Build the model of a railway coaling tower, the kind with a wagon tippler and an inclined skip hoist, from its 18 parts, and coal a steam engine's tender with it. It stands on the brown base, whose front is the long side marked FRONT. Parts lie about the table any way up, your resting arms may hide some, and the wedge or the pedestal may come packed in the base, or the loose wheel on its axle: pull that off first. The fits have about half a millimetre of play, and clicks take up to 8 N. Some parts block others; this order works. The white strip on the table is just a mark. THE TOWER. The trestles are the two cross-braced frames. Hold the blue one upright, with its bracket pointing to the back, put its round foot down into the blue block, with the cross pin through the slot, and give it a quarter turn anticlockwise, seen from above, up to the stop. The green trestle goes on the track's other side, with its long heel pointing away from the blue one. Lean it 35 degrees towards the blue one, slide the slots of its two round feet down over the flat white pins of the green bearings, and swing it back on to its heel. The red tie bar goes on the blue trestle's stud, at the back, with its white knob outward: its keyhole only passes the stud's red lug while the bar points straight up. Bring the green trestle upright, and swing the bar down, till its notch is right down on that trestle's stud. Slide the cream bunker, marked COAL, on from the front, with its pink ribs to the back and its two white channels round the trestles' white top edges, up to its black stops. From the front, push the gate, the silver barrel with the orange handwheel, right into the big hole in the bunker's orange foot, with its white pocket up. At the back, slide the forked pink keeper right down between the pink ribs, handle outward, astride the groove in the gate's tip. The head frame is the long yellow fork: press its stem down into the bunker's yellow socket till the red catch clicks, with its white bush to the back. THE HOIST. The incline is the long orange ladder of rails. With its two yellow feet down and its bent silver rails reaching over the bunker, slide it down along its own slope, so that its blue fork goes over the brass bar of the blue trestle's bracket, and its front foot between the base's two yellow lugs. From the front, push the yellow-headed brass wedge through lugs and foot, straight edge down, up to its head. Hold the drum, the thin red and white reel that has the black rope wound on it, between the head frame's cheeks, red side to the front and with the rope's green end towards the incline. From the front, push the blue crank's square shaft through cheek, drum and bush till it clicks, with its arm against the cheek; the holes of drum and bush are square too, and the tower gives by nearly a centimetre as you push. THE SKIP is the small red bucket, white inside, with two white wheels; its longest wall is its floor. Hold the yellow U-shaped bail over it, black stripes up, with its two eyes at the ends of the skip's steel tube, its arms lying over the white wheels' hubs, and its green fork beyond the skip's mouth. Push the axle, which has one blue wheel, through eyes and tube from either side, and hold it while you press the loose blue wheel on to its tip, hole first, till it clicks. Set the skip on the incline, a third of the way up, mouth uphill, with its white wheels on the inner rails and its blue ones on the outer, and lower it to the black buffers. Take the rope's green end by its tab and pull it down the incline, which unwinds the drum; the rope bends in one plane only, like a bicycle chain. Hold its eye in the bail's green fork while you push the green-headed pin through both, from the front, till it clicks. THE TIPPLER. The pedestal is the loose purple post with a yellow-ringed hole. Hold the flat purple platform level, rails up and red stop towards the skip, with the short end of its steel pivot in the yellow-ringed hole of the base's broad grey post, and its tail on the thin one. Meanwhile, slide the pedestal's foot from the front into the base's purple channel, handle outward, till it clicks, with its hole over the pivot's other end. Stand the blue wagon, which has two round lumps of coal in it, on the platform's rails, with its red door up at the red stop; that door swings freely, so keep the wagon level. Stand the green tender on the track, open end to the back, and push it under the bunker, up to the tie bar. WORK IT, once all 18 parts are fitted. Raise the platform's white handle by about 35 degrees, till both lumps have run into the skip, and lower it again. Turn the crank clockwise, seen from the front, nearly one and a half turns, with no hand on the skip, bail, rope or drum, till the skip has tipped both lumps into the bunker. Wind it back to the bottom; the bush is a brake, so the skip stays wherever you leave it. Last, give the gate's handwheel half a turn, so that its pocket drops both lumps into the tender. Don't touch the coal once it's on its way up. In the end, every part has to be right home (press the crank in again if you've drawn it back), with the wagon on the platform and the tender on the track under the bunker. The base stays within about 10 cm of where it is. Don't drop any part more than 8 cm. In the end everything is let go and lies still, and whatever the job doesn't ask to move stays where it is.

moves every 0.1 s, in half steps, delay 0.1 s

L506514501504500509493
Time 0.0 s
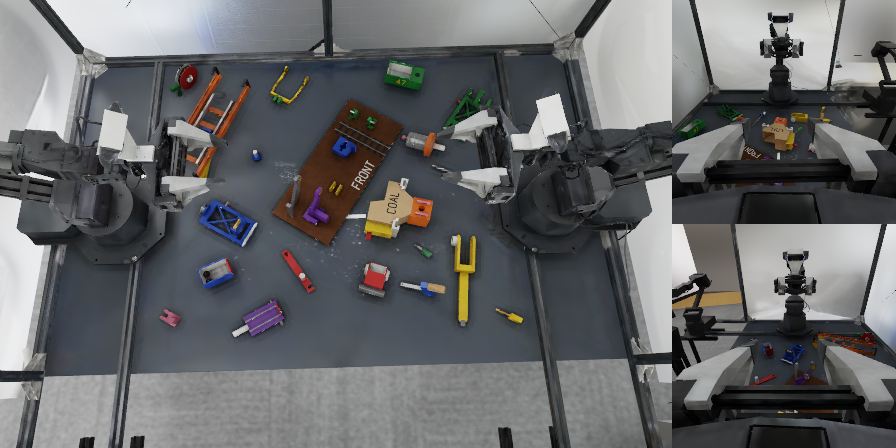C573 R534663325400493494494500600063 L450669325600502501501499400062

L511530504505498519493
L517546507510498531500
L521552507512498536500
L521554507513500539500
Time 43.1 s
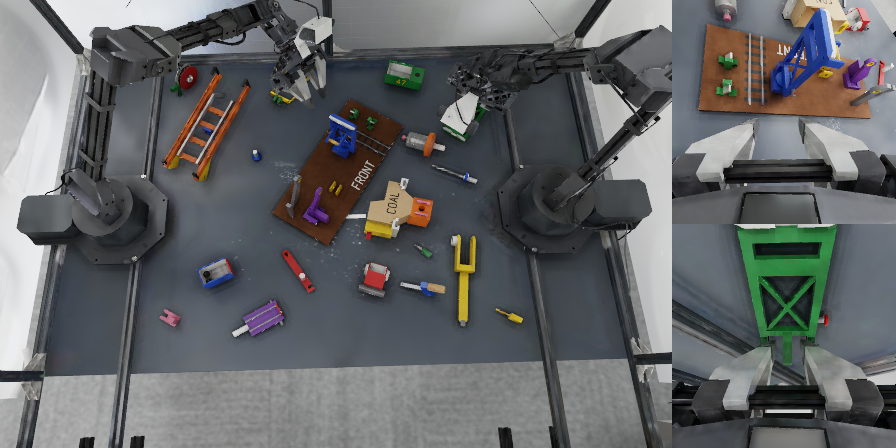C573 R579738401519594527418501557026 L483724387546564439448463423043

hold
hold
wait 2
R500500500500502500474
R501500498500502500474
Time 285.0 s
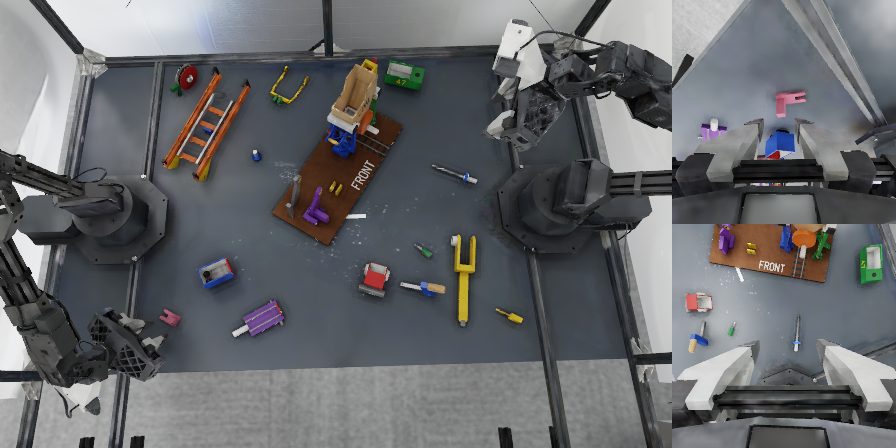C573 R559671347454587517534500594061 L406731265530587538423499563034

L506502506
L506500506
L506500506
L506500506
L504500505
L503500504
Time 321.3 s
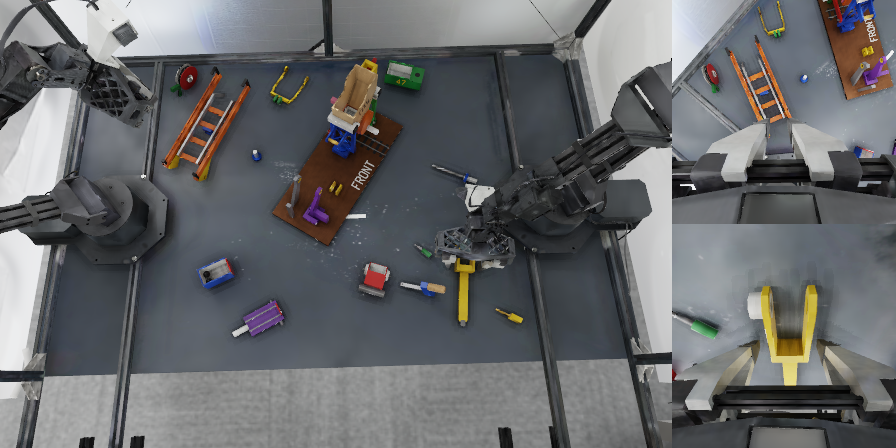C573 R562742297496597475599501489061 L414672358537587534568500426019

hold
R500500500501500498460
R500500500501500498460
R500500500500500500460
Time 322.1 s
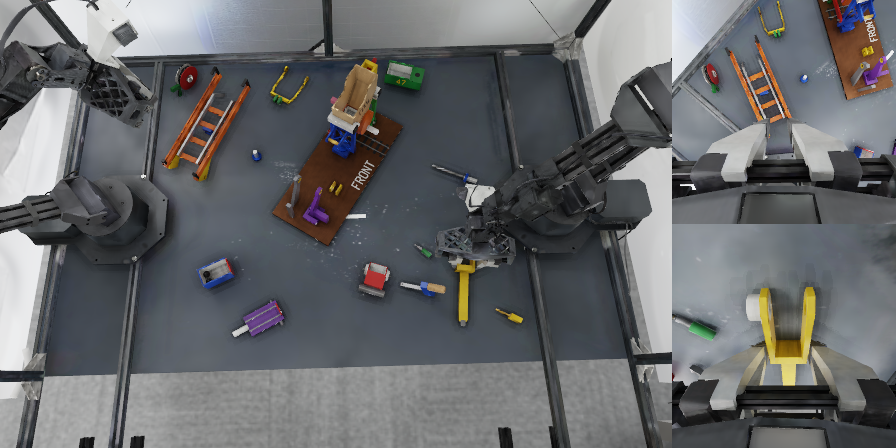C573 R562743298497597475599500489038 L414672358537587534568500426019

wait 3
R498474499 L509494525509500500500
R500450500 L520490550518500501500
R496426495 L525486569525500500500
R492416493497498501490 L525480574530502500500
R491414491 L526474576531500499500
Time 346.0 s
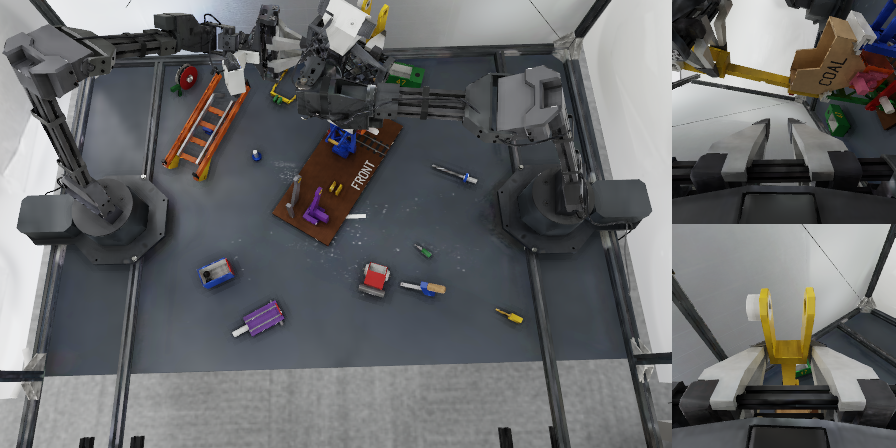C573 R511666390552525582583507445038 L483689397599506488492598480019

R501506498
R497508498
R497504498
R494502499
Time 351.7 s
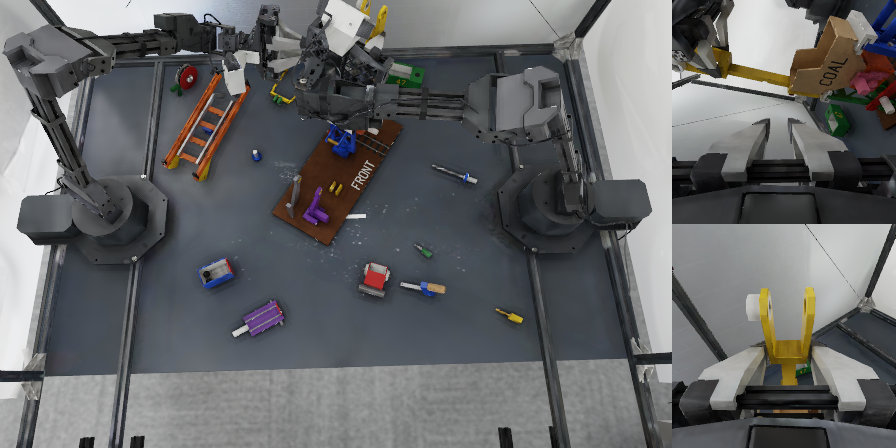C573 R511667390552525582584505445038 L483689397599506488492598480019

hold
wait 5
R499496502498502499490
R496492503497504498490
R494490503495506497490
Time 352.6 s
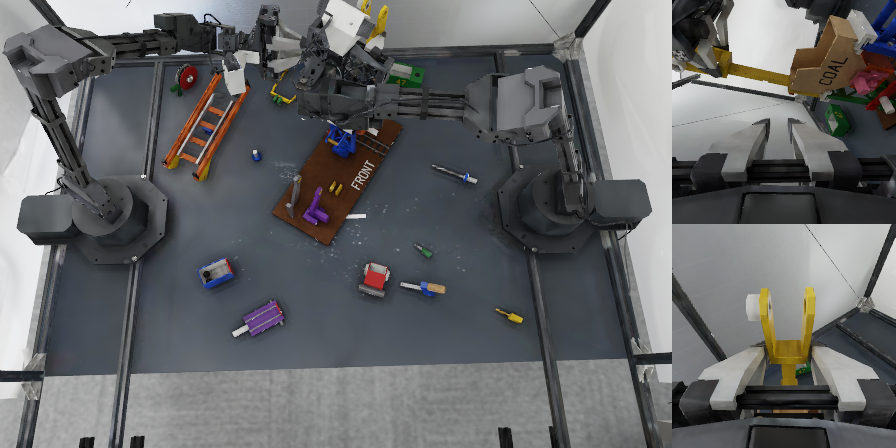C573 R511666390552526581583504445038 L483689397599506488492598480019

R488496505495506497490
R491502504
R492504502
R493506501
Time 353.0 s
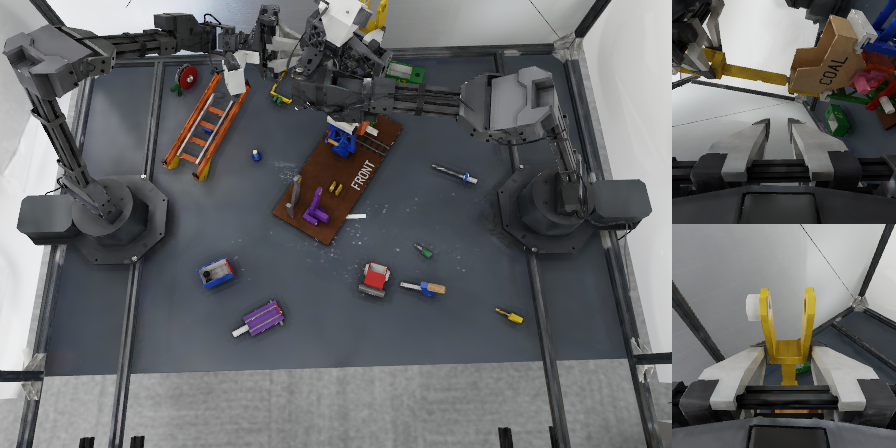C573 R511665391555528579582503442038 L483689397599506488492598480019

R493508501
R493506501
R493506501
R494506499
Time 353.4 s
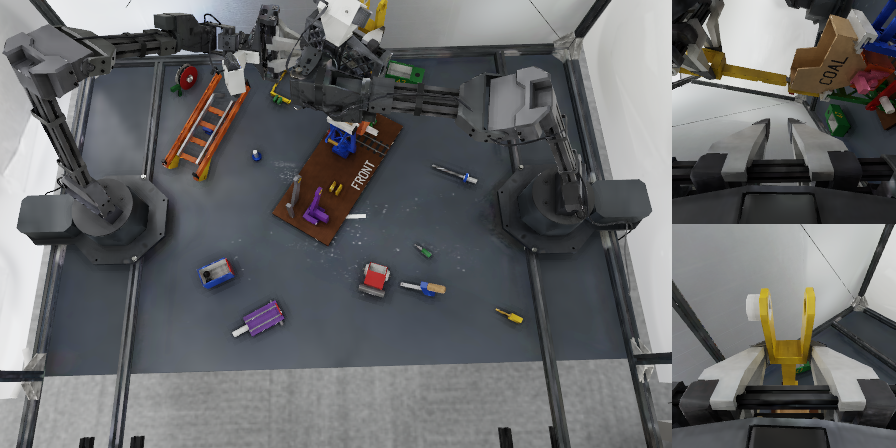C573 R511665391555527579581502442038 L483689397599506488492598480019

R497504498
R498504499
hold
hold
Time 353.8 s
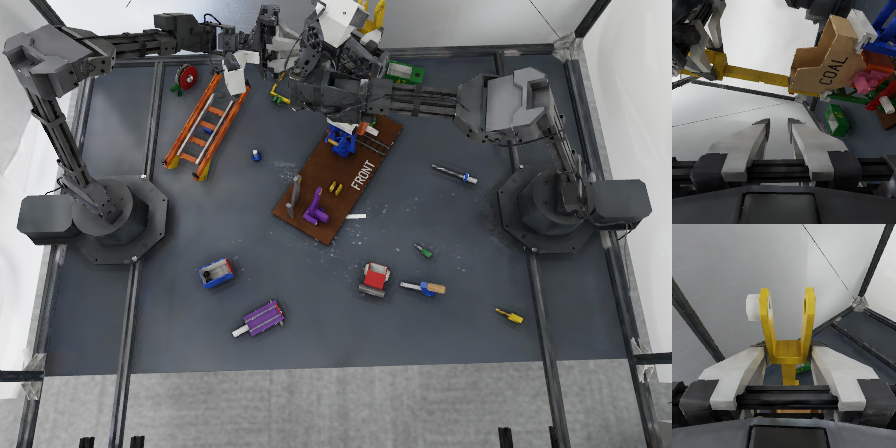C573 R510666391555527579581502442038 L483689397599506488492598480019

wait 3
R500502500
R498506499
R498506499
R497508496
R497510496
R497510494497502501490
R497512496
R497514496500500500490
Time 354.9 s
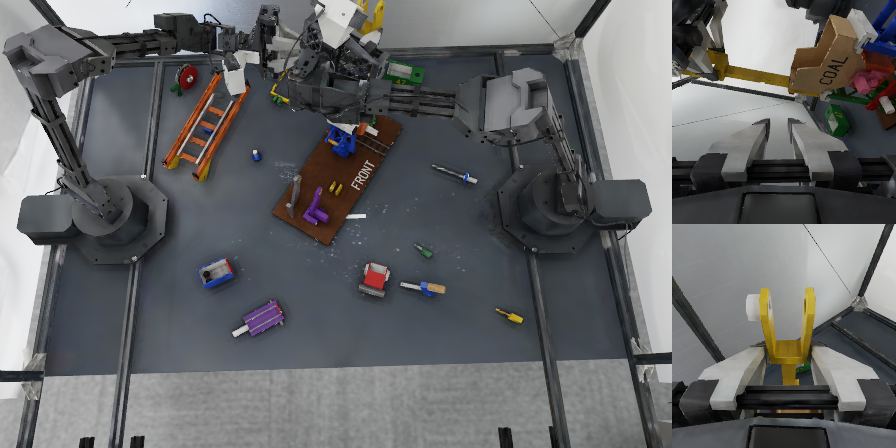C573 R510666391556527578581502441038 L483689397599506488492598480019

R497516496
R497518496501500498490
R497520496
R500500500500500500490
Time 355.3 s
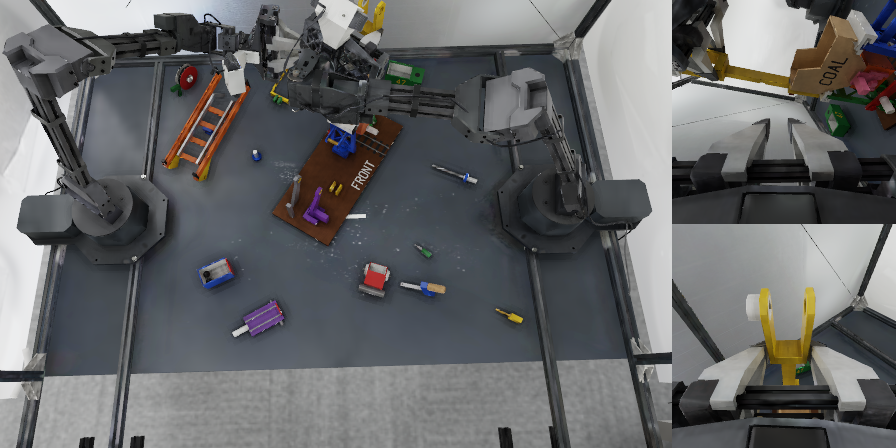C573 R510666391556526579581503441038 L483689397599506488492598480019

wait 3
R500504500
R500508500
R500510500
R498512499
R500514500
R498516499
R498520499
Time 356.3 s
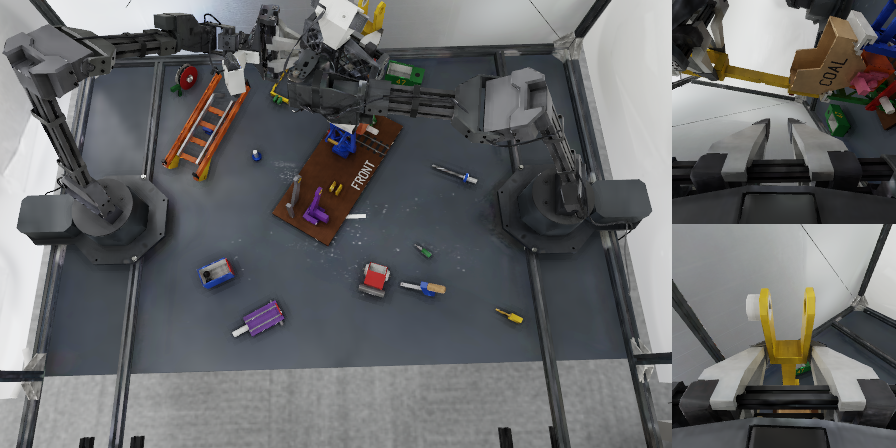C573 R510666391556526579581504441038 L483689397599506488492598480019

R500500500500500500490
R500500500
hold
hold
R500502500
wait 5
R502498501
R503496502
R503498502
hold
R503496499
R503496499
R503496499
R503496502
R503496502
hold
R503496499
hold
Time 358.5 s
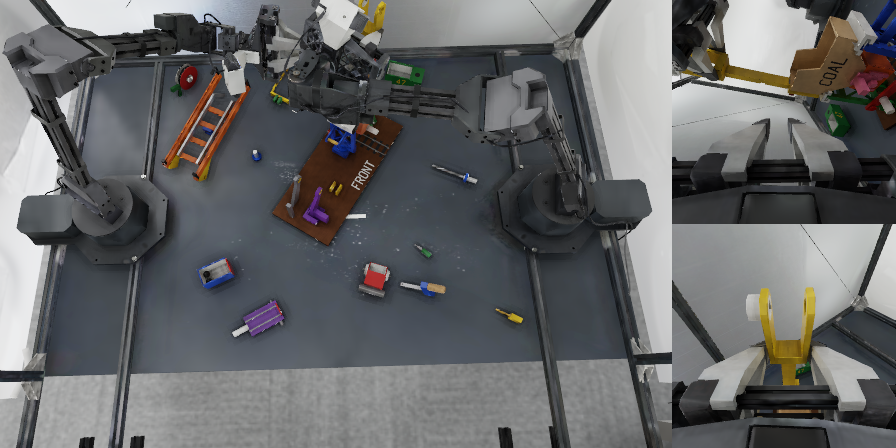C573 R510666391556526579581504441038 L483689397599506488492598480019

R502496501502502501490
R502496501
hold
hold
R502496501
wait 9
R497498501498498499490
R495498502
R495496502497498498490
R491498500495498497490
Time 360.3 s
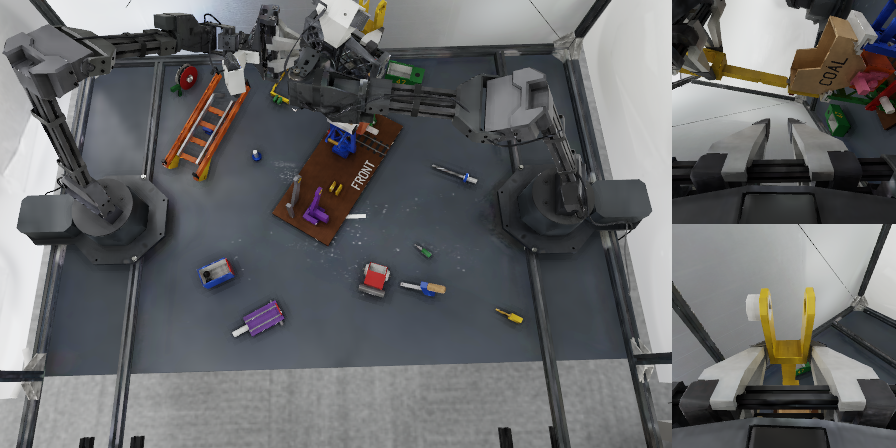C573 R510664391556527579581504441038 L483689397599506488492598481019

R493500501
R496504500
R497508498
R497508498
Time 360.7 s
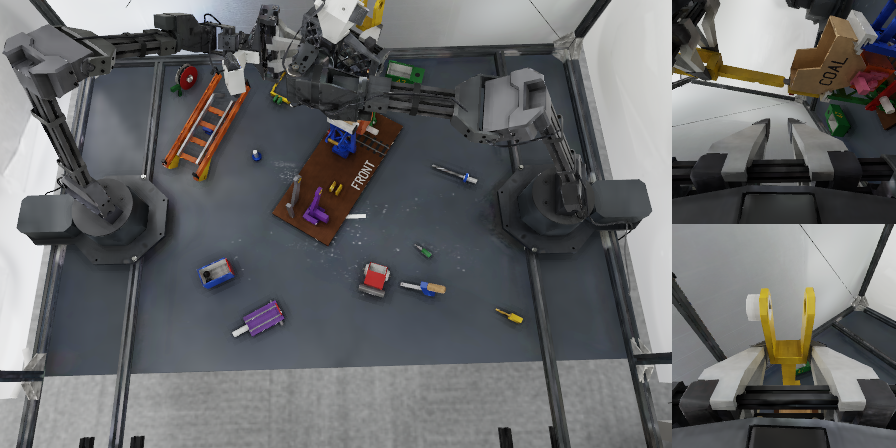C573 R510664391555528578581504441038 L483689397599506488492598481019

R497510498
R497508498
R497508498
R498508499
R498506499
R498506499
R498506499
R498506499
R500506500
R499508497
R499510497
R497510496
R497512496497498498490
R497512496
R496512495
R497512496
R497512496
R498512495
R498512495
R497512496
R497512496
R498512495
R498514495
R498512495
R498512495
R498512495
R498514495
R498512495
R498512495
R498512495
R497512494
R498512495
R498512495
R498512495
R496514495496498500490
R498512495
R498512495
R498512495
R496514495
R496512495
R498512495
R498512495
R496512495
R498512495
R496510495
R497506494
R498504495
R498502495
R498502495
R498504495
R498502495
R498502495
R498504495
R497502494
R498502495
R497502496
R497502496
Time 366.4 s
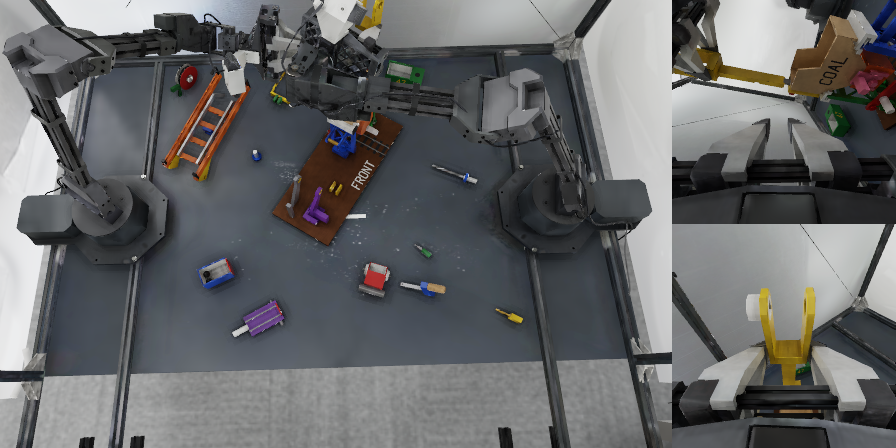C573 R509664391555528578581503442038 L483689397599506488492598481019

R497502496
R497504496
R500502496
R504500497
R506500497
R510500499
R513498498
R513498498
R510500499
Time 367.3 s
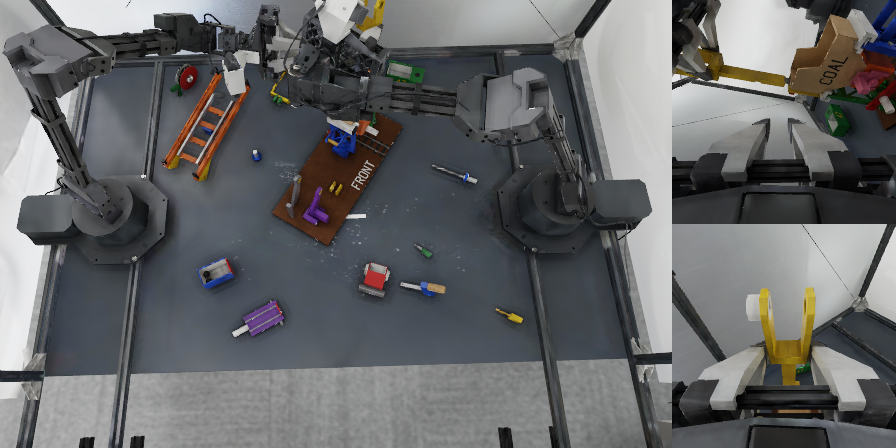C573 R510665391556528578581500442038 L483689397599506488492598481019

R506496497
R506488497
R506484497504500505490
R505484496504500505490
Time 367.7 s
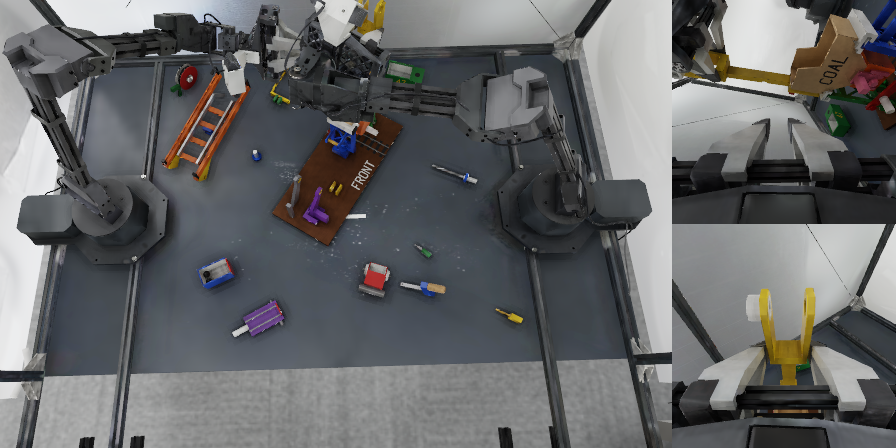C573 R511666391556529578581499442038 L483689397599506488492598481019

R506484497503500506490
R506484497503502506490
R505484496504500505490
R504486497
R504484497
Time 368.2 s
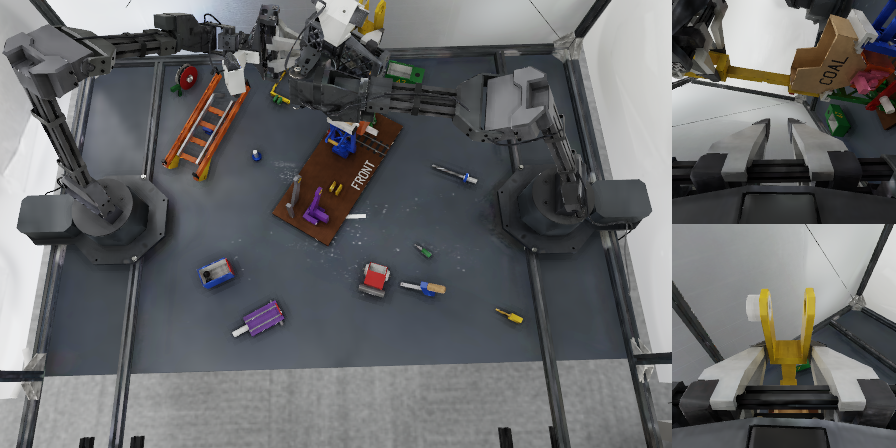C573 R511666391556529578581501442038 L483689397599506488492598481019

R504488497
R501494498
hold
hold
